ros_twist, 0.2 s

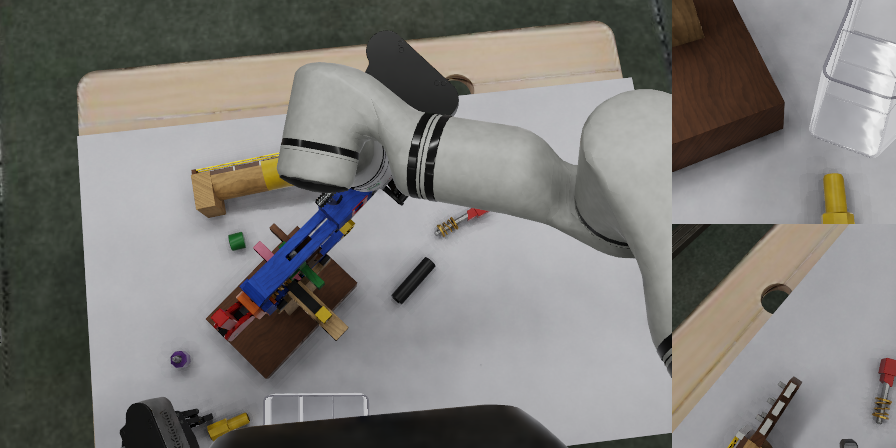R 361 -68 189, 16 -23 -96, -77 -64 2, 10. L 81 186 23, 12 -42 -90, -96 -29 0, 38. Camera 147 14 1018, 19 -2 -98, -11 -99 0

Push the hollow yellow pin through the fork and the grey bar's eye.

right_twist: {linear: {x: 0.000, y: 0.001, z: -0.003}, angular: {x: 0.00, y: 0.00, z: 0.00}}
right_gripper: {position: 0.000}
left_twist: {linear: {x: 0.001, y: -0.008, z: -0.017}, angular: {x: 0.00, y: 0.00, z: 0.00}}
left_gripper: {position: 0.039}
